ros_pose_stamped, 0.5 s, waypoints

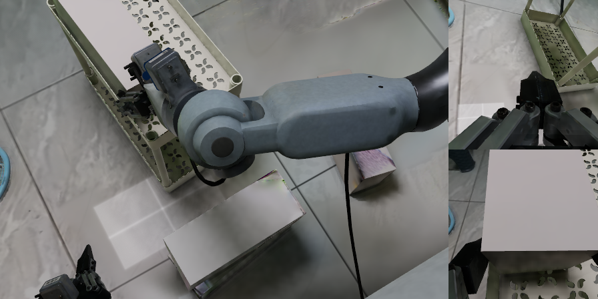R 557 -36 347, 72 8 -69, 12 -99 0, 82. L 378 179 218, 81 -36 -47, -19 -91 38, 0. Camera 118 57 1185, 29 -17 -94, -50 -87 0
right_pose: {position: {x: 0.5571, y: -0.0361, z: 0.3470}, orientation: {x: -0.918, y: -0.053, z: -0.393, w: 0.023}}
right_gripper: {position: 0.0816}
left_pose: {position: {x: 0.3779, y: 0.1790, z: 0.2179}, orientation: {x: 0.856, y: 0.007, z: 0.469, w: 0.215}}
left_gripper: {position: 0.0000}

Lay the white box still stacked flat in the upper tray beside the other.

right_pose: {position: {x: 0.5563, y: -0.0369, z: 0.3481}, orientation: {x: -0.918, y: -0.052, z: -0.393, w: 0.023}}
right_gripper: {position: 0.0971}
